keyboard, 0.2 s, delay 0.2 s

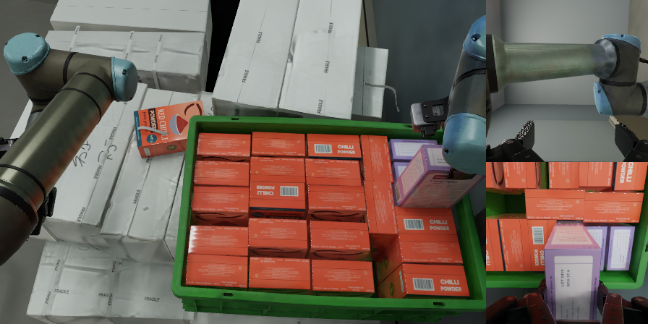R 383 707 402, 21 98 1, 4 -1 100, 54. L -378 719 279, -1 0 -100, 0 100 0, 88. Camera 1061, 0 87 49, 100 0 0

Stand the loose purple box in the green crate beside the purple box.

R> f10 x40
